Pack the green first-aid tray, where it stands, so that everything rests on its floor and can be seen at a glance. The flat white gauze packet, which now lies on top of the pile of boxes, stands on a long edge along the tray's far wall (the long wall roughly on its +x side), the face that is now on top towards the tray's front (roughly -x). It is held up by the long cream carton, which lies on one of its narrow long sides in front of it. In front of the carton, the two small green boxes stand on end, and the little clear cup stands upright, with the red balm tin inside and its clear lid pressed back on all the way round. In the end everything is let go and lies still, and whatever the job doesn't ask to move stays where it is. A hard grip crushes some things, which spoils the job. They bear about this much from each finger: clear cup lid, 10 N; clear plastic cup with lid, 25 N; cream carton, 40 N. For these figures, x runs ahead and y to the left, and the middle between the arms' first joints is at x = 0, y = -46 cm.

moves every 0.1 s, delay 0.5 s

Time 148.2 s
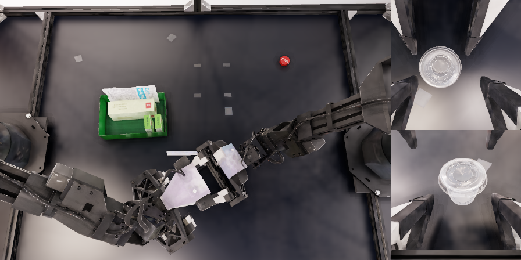C574 R494669260420536452449501586056 L491658255532594515552496415059

R496500497 L496511505501500503500
R497498499 L496510505501500503500
R498498498 L498505502
R498497498 L498503501
R498498498 L498502500
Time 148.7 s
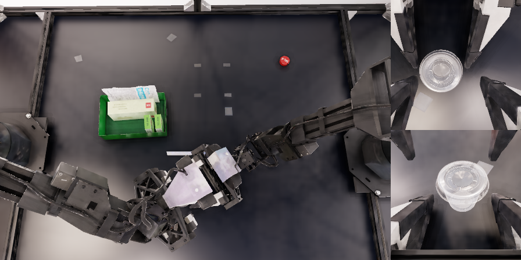C574 R492671258420536453449501586056 L492660256531594515552497415059

R498499499
R498498499
hold
hold
hold
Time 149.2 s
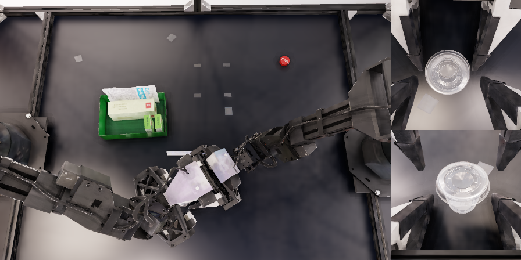C574 R491671258420536453449501586056 L491662257529594516552499414059

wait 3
R500500500501500500493
R501499499501499500493
R500500500500499500486
R500499500500500500486
R499498500500500501486
R500499501500500500486
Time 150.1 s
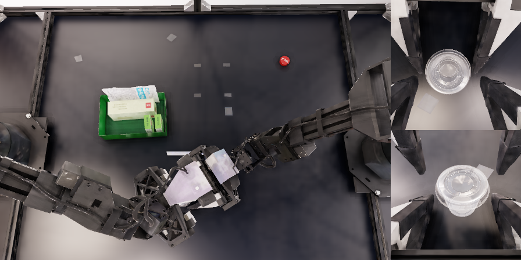C574 R491671258420536452449500586056 L491662257529594516552499414059

R500499500499500500486
R500500501500500500486
R500499500500500500493
R500500500500500500493
R500499500500500500493
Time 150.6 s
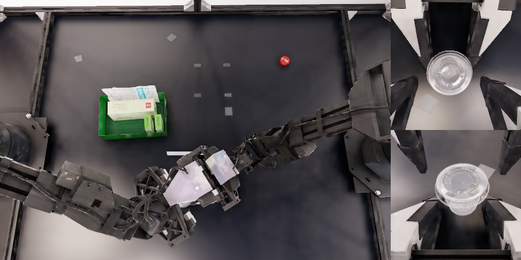C574 R491671258420536452448499586033 L491662257529594516552499414059

hold
hold
hold
hold
hold
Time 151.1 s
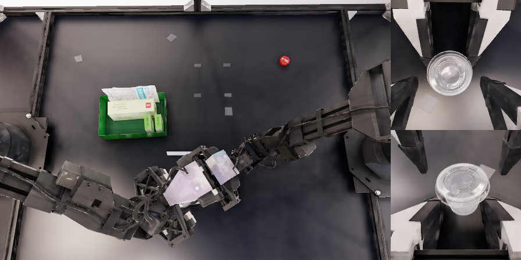C574 R491671258420536452448499585032 L491662257529594516552499414059

L501503500500499500495
L502506501500500500495
L502506501
L502508501
L502508502
L502509502
L501506503
L501503503
L500502502
L500502502
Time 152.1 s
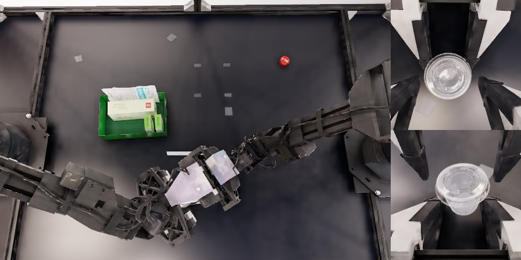C574 R491671258420537452448499586032 L491664257529594516551499414055

L500501502
L499502502
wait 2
L500500500500499500495
L500500500500499500495
L500500501501500500494
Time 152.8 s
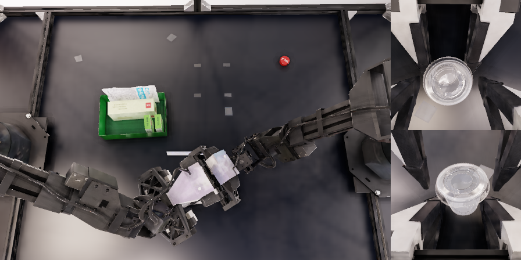C574 R491671258420536452448499585032 L492666257529594516551499414055

L500499500501500500494
L500500499500500500494
L500500499500500500494
hold
hold
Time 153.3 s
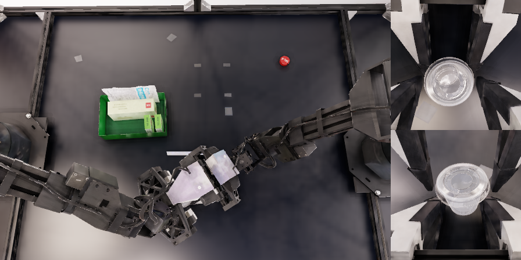C574 R491671258420536452448499585032 L492666258529594516552499415050

hold
L500499499500500500507
hold
hold
hold
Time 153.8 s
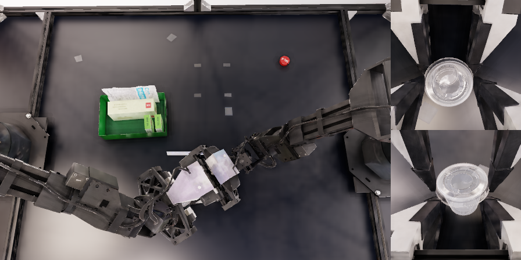C574 R491671258420536452448499586032 L492666258529594517552499415045

L501498500
L501495500
L501492500
L501488499
L501485499
L502480499
R501502499 L500475498
R503505499 L500469496
R504507499 L489469489499501497500
R505511499 L479471481499501496500
R506515498501500496490 L479476480499501496500
